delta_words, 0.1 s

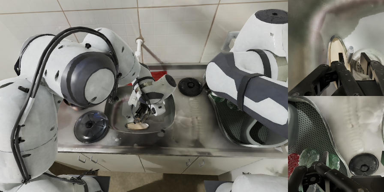R 263 533 340, 3 100 8, -96 0 29, 88. L -97 824 411, -52 85 -3, 21 17 96, 34. Camera 914, -5 83 55, 100 7 0

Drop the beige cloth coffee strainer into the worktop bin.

R right 0 open 1 L left 5 down 7 tipaway 0 open 1
